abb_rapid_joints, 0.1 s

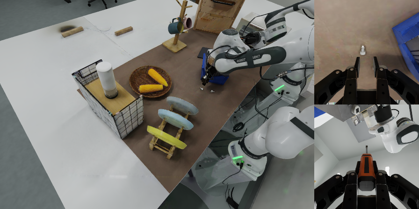R joints -35 -14 47 -155 126 96 60, 443 -57 240, 34 93 11, -86 26 44, 25. L joints 4 -9 -23 -143 -10 133 -10, 430 242 67, -3 -2 -100, -2 -100 2, 30. Camera 254 958 743, 34 -44 -83, -72 -69 8
T_ROB_R: MoveAbsJ [-34.7,-14.0,47.3,-155.4,126.3,96.3,60.2], vmax, fine, tool0;
T_ROB_R: g_MoveTo 24.9;
T_ROB_L: MoveAbsJ [3.6,-9.4,-22.9,-142.8,-9.5,132.9,-9.6], vmax, fine, tool0;
T_ROB_L: g_MoveTo 30.4;

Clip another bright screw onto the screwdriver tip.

T_ROB_R: MoveAbsJ [-33.8,-14.2,46.6,-156.0,126.5,95.5,59.8], vmax, fine, tool0;
T_ROB_R: g_MoveTo 0.3;
T_ROB_L: MoveAbsJ [3.9,-10.2,-22.9,-143.5,-7.7,133.9,-8.5], vmax, fine, tool0;
